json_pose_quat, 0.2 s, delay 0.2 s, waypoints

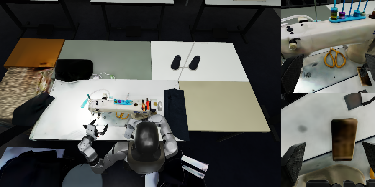R 177 91 45, 0 -1 -100, 40 92 -1, 80. L 161 284 260, 90 -35 -27, -35 -93 3, 82. Camera -112 42 1145, 49 0 -87, 2 -100 2
{"right": {"position": [0.177, 0.091, 0.045], "rotation": [0.000, 0.204, 0.979, -0.005], "gripper": 0.080}, "left": {"position": [0.161, 0.284, 0.260], "rotation": [0.120, 0.786, -0.135, 0.591], "gripper": 0.082}}

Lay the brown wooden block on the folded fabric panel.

{"right": {"position": [0.186, 0.104, 0.051], "rotation": [0.014, 0.191, 0.981, -0.004], "gripper": 0.081}}
